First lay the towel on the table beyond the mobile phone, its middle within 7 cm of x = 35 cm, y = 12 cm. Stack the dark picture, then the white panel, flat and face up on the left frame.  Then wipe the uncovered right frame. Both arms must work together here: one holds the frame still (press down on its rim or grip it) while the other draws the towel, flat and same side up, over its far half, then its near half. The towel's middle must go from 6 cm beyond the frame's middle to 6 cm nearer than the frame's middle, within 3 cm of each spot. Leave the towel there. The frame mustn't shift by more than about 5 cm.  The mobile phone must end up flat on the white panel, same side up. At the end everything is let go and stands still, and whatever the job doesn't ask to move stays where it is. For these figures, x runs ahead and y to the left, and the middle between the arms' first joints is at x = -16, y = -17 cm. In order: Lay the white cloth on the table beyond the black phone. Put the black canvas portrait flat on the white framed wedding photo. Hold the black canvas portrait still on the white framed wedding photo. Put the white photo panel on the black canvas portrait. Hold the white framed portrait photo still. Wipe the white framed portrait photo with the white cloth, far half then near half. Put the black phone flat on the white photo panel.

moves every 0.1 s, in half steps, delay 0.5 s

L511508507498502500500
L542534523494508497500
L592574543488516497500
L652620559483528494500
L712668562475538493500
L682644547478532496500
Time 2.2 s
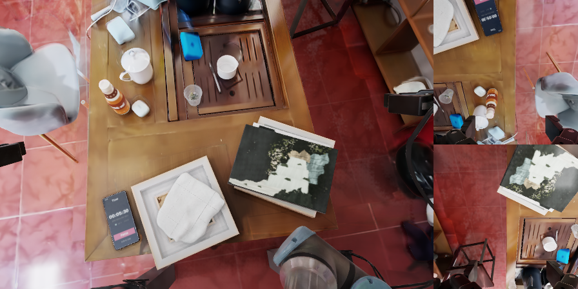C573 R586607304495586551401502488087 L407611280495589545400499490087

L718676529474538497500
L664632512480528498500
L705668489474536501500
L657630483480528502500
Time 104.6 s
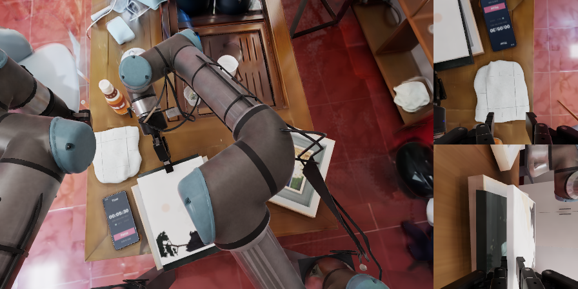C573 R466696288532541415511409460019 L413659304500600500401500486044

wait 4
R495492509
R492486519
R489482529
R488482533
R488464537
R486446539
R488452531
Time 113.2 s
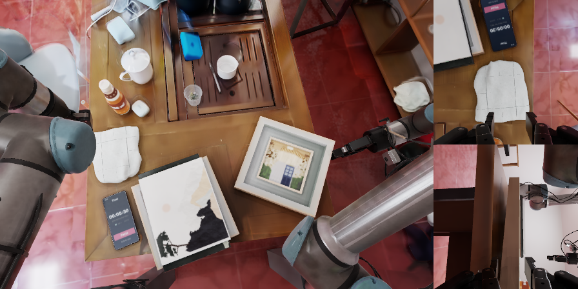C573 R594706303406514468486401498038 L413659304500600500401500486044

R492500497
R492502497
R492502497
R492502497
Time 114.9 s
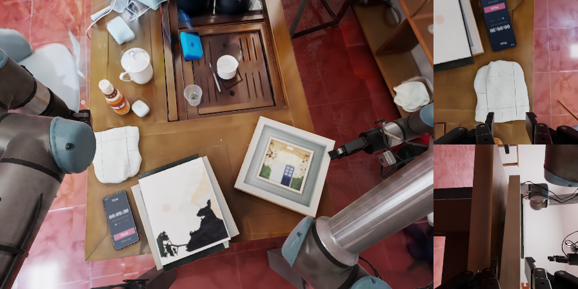C573 R591706302406514468486401498038 L413659304500600500401500486044

R500500500500500500473
hold
hold
hold
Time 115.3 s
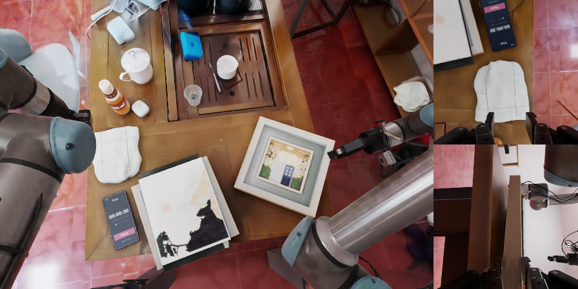C573 R591706302406514468486401498027 L413659304500600500401500486044

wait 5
L506514505
L523548515
L547596527500496500500
L575650535498494500500
L595690535498492500500
L608714524498490500500
L608716508500490500500
L597696495500490500500
L574654488500492500500
L550602488
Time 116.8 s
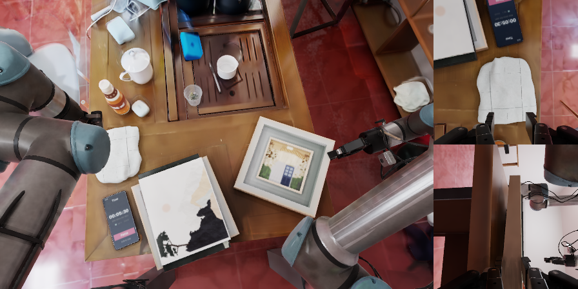C573 R590706302406514468486401498027 L418669307500600500401500485044

L529560489
L515532494
L507516495
L502508498
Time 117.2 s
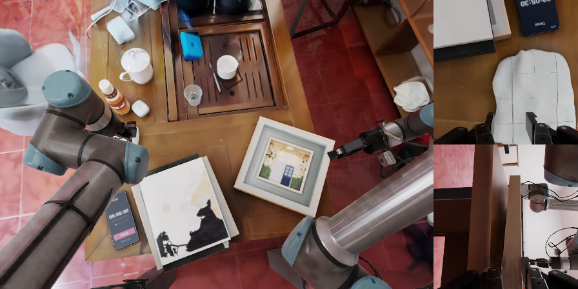C573 R590706302406514468486401498027 L429691310500600500402500482044

L500504498
hold
hold
hold
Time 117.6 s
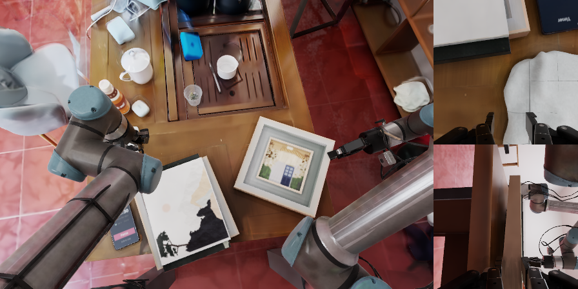C573 R590706302406514468486401498027 L435703309500600500402500479044

hold
L500500500
L500502500
L500504502
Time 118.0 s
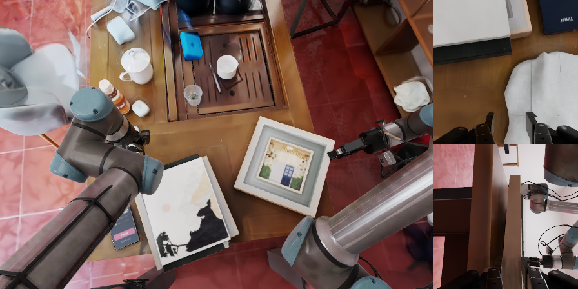C573 R590706302406514468486401498027 L436704308500600500402500479044

L500506502
L500508502
L500510500
L500510500
L500510500
L500510500
L500510500
L500510500
L500510500
L500510500
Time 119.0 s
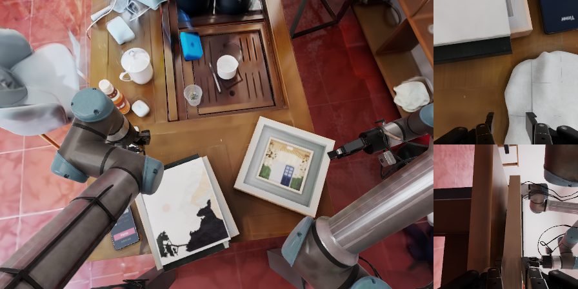C573 R590706302406514468486401498027 L436705308500600500402500479044

L500510500
L500508500
L500508500
L500508498
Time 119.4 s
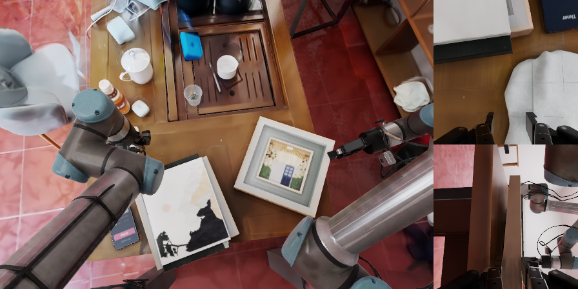C573 R590706302406514468486401498027 L436706308500600500402500479044

L500508498
L500508498
L500510500
L500500500
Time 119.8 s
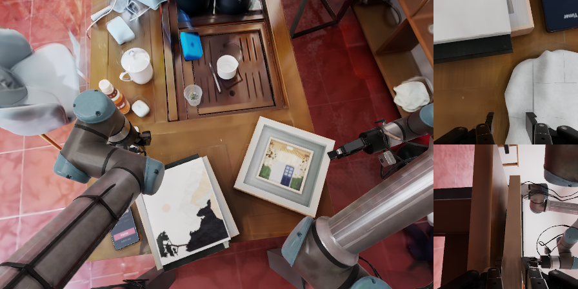C573 R590706302406514468486401498027 L436707308500600500402500479044

L500500500
L500496500
L500494500
L502492502
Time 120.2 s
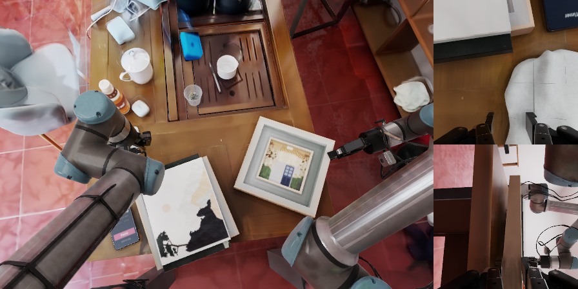C573 R590706302406514468486401498027 L436708308500600500402500479044

L502492502
L502494504
L502496504
L502496504502500500460
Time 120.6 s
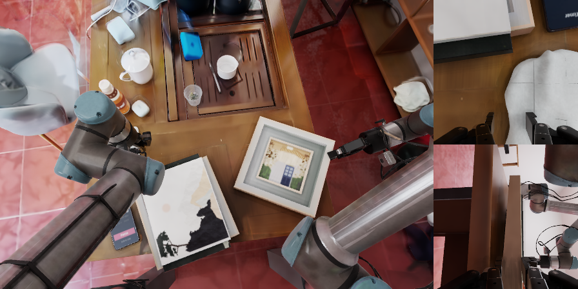C573 R590706302406514468486401498027 L435708308500600500402500479044

L502498502502500500460
L502498502502500500460
hold
L500500500500500500473
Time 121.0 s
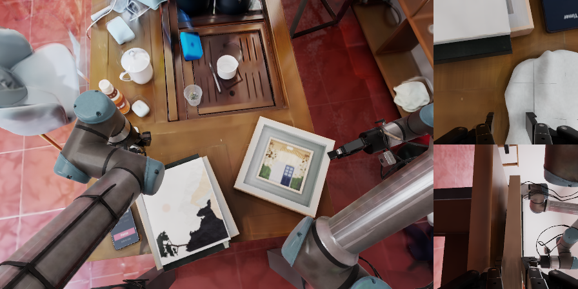C573 R590706302406514468486401498027 L435708308500600499402499479044

L498502498500500500488
L498502498498500500491
L498502498498500500491
L498502498498500500491
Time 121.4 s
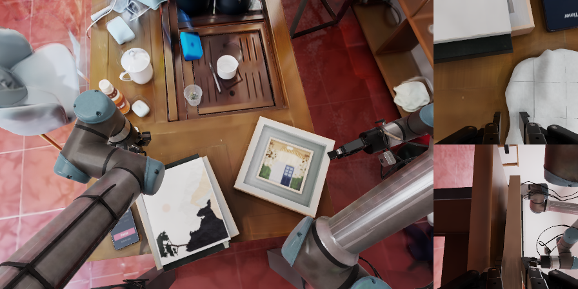C573 R590706302406514468486401498027 L436707308500600500402500479027

hold
hold
hold
hold
hold
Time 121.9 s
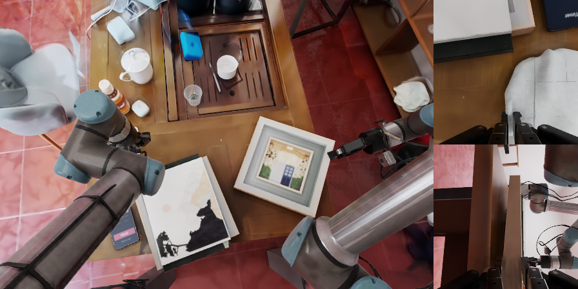C573 R590706302406514468486401498027 L436707308500600500402500479009

L502500502
L502502502
L502504502
L500500500
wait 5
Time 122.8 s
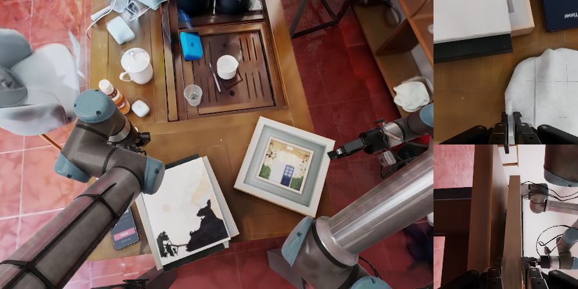C573 R590706302406514468486401498027 L436708308500600499402500479009

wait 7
L502492504
L501468512
L502428522
L500378534
L498328538
L492284531
L486248519
L487296509
L481280490
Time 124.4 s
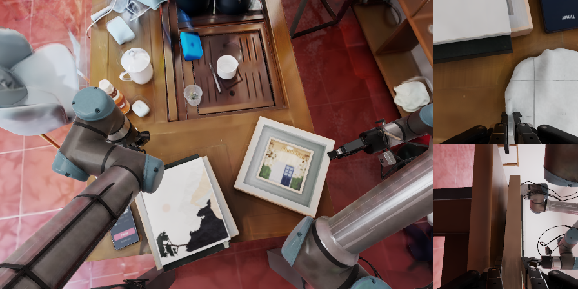C573 R590706302406514468486401498027 L436706309500600499402499479009

L475274473
L471262454
L466266442
L469294438
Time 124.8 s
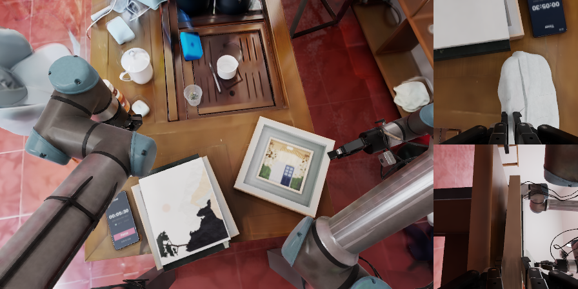C573 R590706302406514468486401498027 L435681313500600499402499479009

L474342445
L482394462
L489438477
L493466487
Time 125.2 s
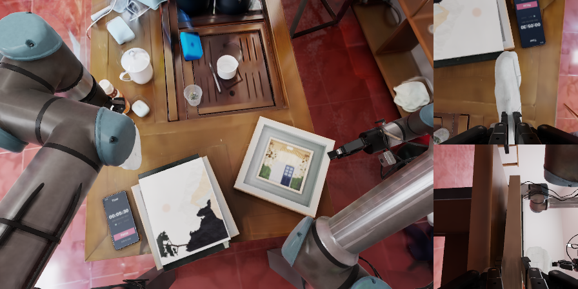C573 R590706302406514468486401498027 L432655311500600499402499479009

L496482496
L498490498
L500494500
L500496502
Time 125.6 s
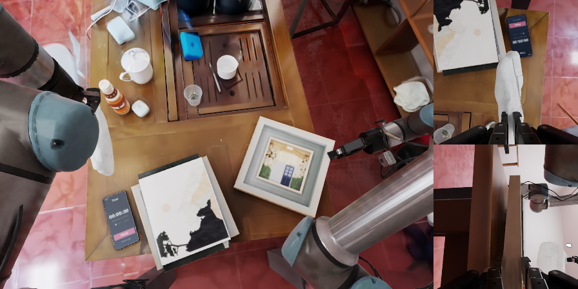C573 R590706302406514468486401498027 L429634304500600499402499479009

hold
hold
hold
hold
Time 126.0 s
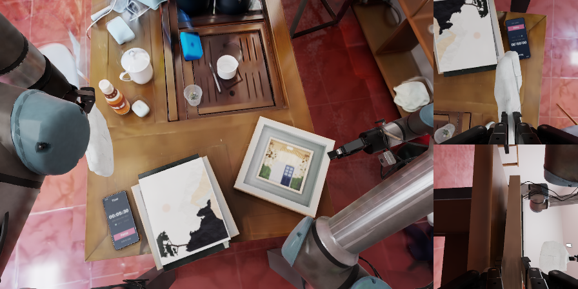C573 R590706302406514468486401498027 L429632303500600499402499479009

hold
hold
L506502505500504500491
L520502518500512500491
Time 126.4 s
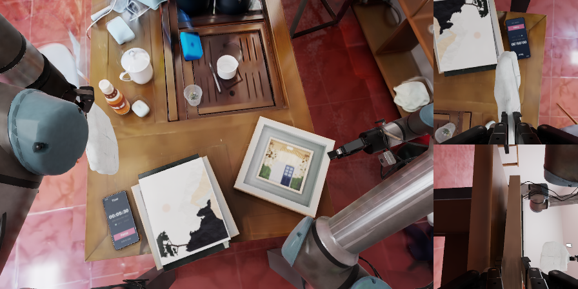C573 R590706302406514468486401498027 L429631303500600500402500479009

L544500541502524498491
L575500569502540498491
L608502595504556498491
L644506619504572498491
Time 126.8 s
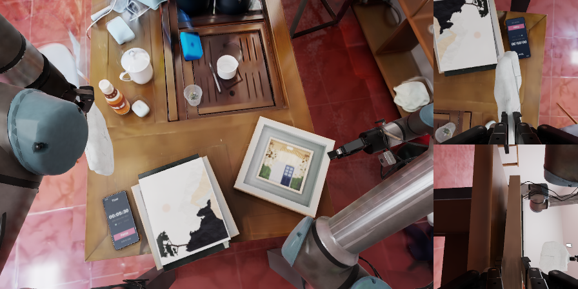C573 R590706302406514468486401498027 L429631303500600500402500479009

L678512635504586496491
L713522645506598497491
L673520612504578498491
L697528613506586499491
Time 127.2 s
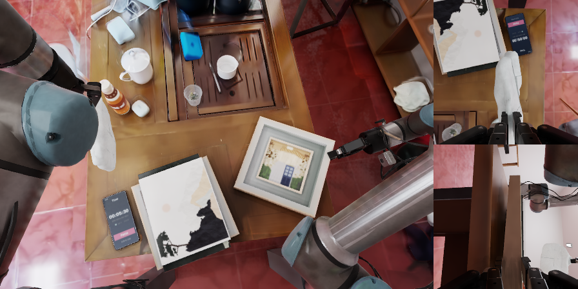C573 R590706302406514468486401498027 L433631308500600500401500488009

L723540610506594499491
L682534585504576498491
L716546587506586499491
L743558580506594499491
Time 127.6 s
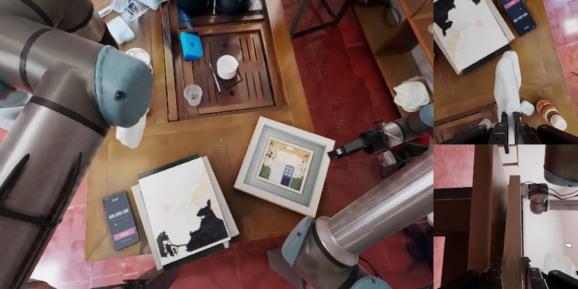C573 R590706302406514468486401498027 L452632323501600502402501521009

L698550561506576499491
L727562556506584499491
L746574546506590499491
L698560532506572499491
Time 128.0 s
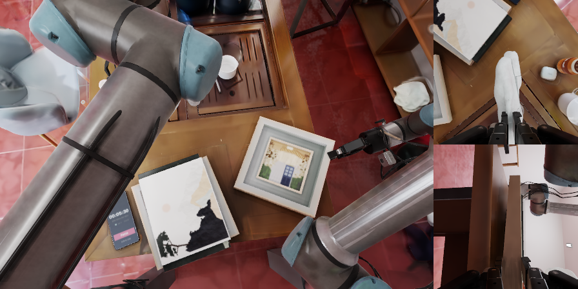C573 R590706302406514468486401498027 L473636335503600504414501551009

L719570525506578499491
L726578513506582499491
L737586503508586499491
L734590492508584499491
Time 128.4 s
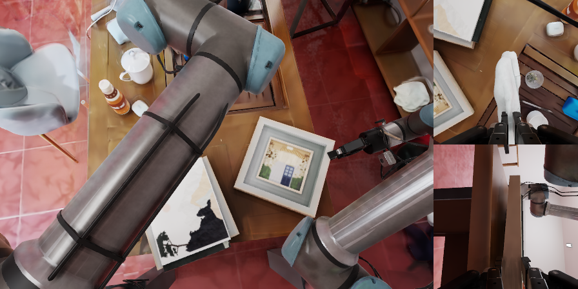C573 R590706302406514468486401498027 L502642345505600505440499580009

L713586484508576499491
L677574480506562499491
L631556483504546498491
L584536487502530498491
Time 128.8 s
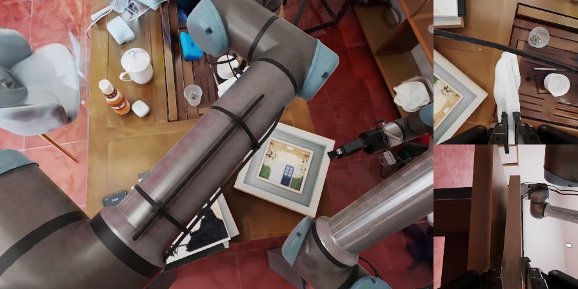C573 R590706302406514468486401498027 L525650348507600505465497594009

L549522491500518500491
L525512495500510500491
L513506495
L506504497
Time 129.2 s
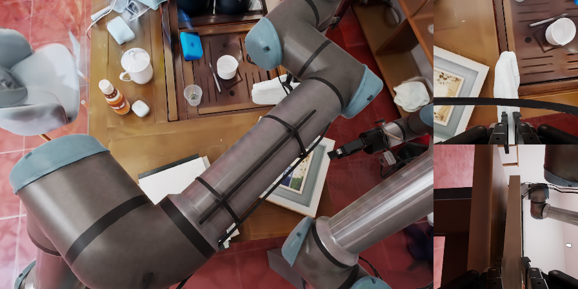C573 R590706302406514468486401498027 L552660348509599506498494600009

L504502496
hold
hold
hold
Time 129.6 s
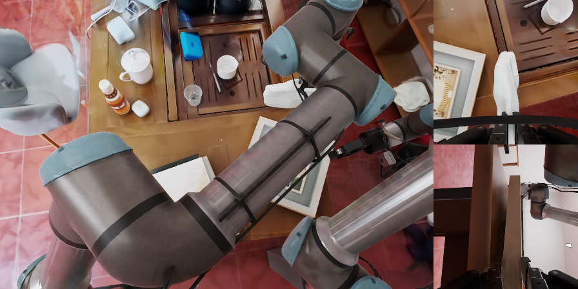C573 R590706302406514468486401498027 L562664347511599506511493599009

hold
hold
L500514484496500502491
L501552442487500505491
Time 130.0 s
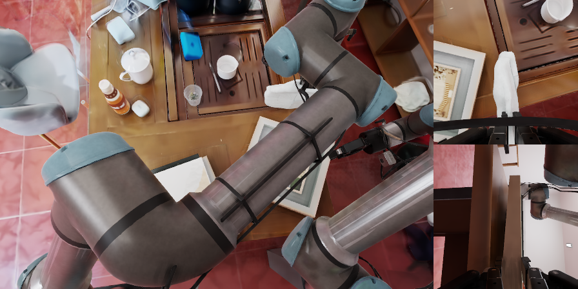C573 R590706302406514468486401498027 L563664346511599505512493599009

L497604381477500511491
L488648322466502516491
L475668280460502520491
L474636318466502516491
L464624323468500517491
L466594359474500513491
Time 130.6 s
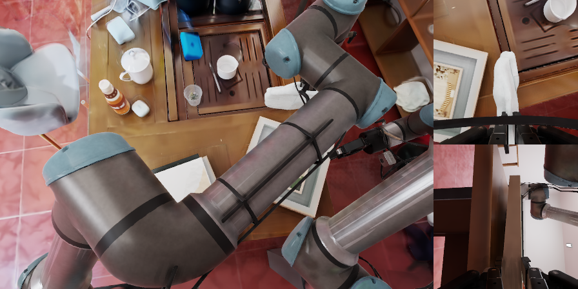C573 R590706302406514468486401498027 L563667344510599503512496599009

L473564400483500510491
L481540435489500507491
L488520464494500503491
L494508483
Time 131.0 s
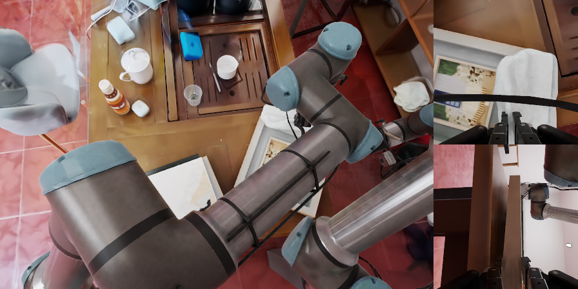C573 R590706302406514468486401498027 L561685322503599489513511599009

L497502492
L498498496
hold
hold
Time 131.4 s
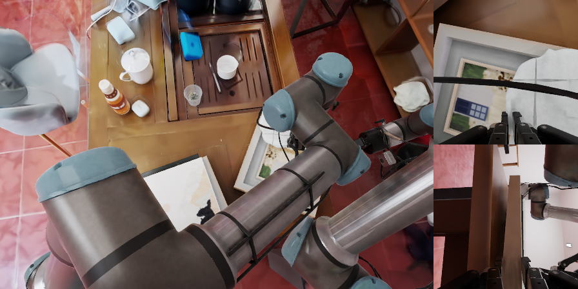C573 R590706302406514468486401498027 L558695308498598480512520597009

hold
hold
hold
hold
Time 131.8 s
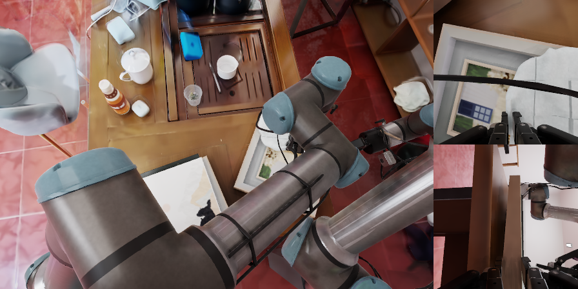C573 R590706302406514468486401498027 L557695306497598479512521597009

hold
L499506492
L498510482
L495514469
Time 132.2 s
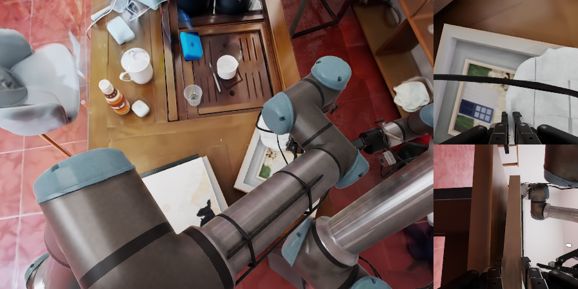C573 R590706302406514468486401498027 L557695306498598479512521597009

L494516461
L495516457
L495516455
L495516455
L495516455
L495514453
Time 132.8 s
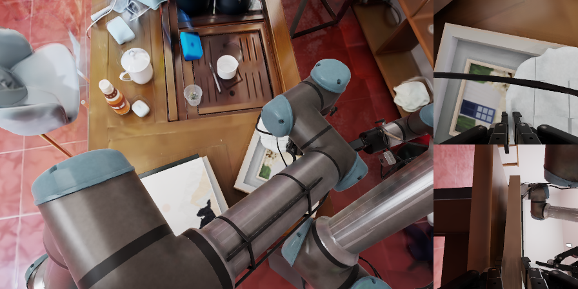C573 R590706302406514468486401498027 L557696305498598479512521597009

L495512453
L493510453
L493510453
L493508453
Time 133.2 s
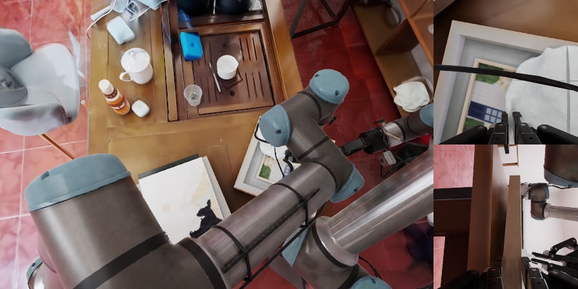C573 R590706302406514468486401498027 L557698300498598479512521597009

L493506453
L493504451
L495502451
L495500451498500502491
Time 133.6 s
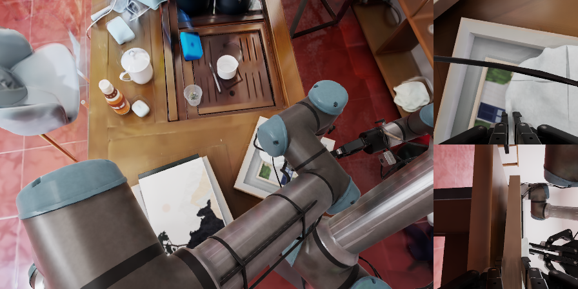C573 R590706302406514468486401498027 L556699294498598479512521597009

L495498451496500502491
L493494451492500501491
L493492453490500501491
L493490453490500501491
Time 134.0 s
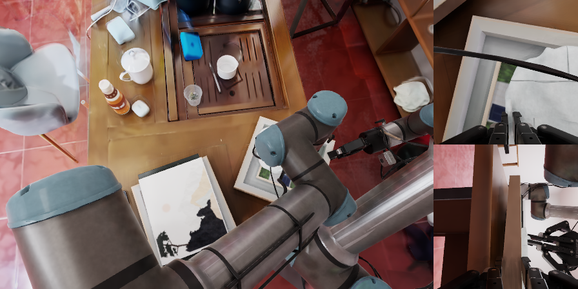C573 R590706302406514468486401498027 L555700289498598479512521597009

L493488453490500501491
L493488453492500501491
L493488453494500501491
L494490463
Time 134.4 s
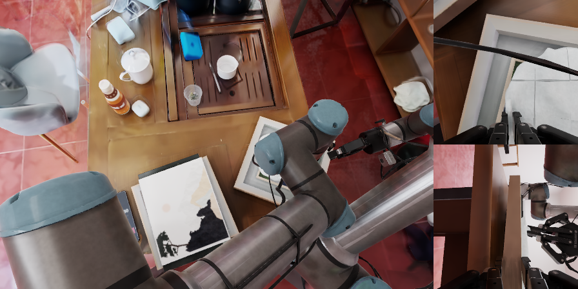C573 R590706302406514468486401498027 L555700283497597478512522597009

L496492465
L496494467
L495494469
L497496472
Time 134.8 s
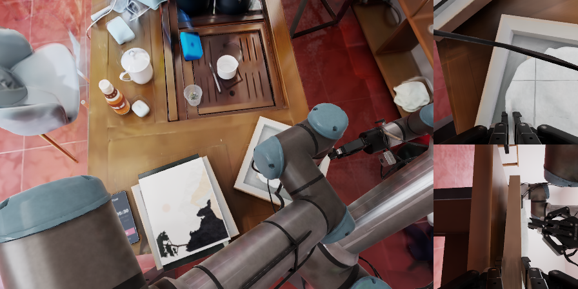C573 R590706302406514468486401498027 L554698277497596474512526596009

L497498472
L497500473
L497502475
L497502477
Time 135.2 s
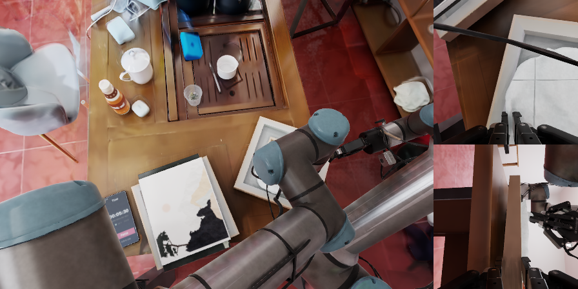C573 R590706302406514468486401498027 L553697273497596473511527595009

L496504479
L498504482
L498504484
L498504484
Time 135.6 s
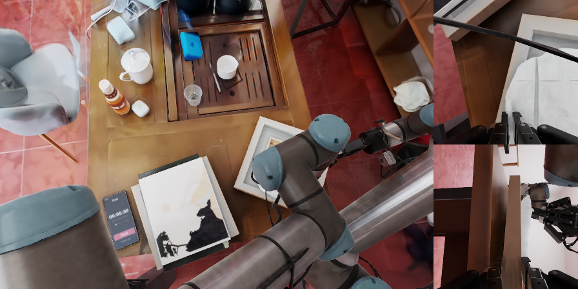C573 R590706302406514468486401498027 L553697270497596473511528595009

L498504486
L497504488
L497504488
L499504490
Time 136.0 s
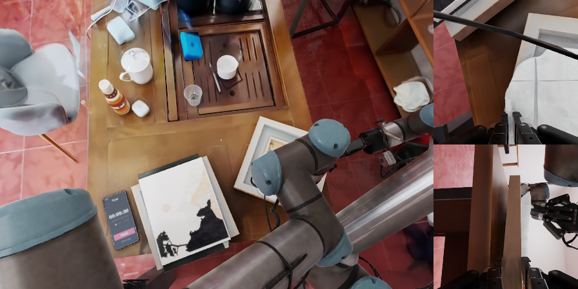C573 R590706302406514468486401498027 L553697268497596473511528595009

L499504490
L499504490
L499504490
L497504490
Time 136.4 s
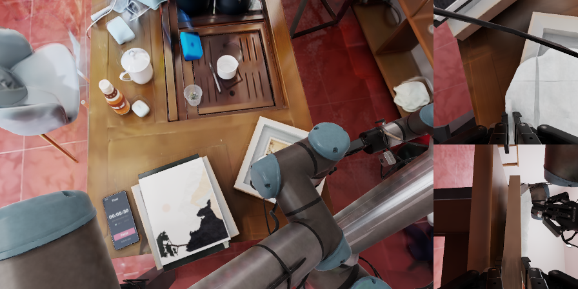C573 R590706302406514468486401498027 L553697266497596473511528595009

L497504490
L497504490
L497504490
L499504490
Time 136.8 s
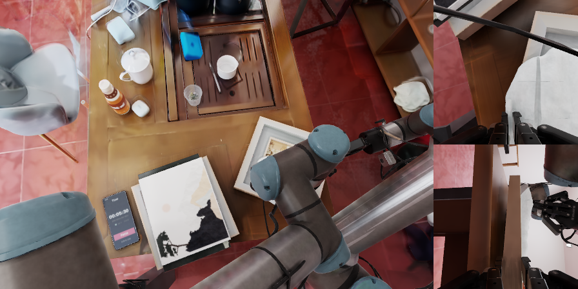C573 R590706302406514468486401498027 L553697265497596473511527595009

L499504490
L499504492
L499502494
L498502496
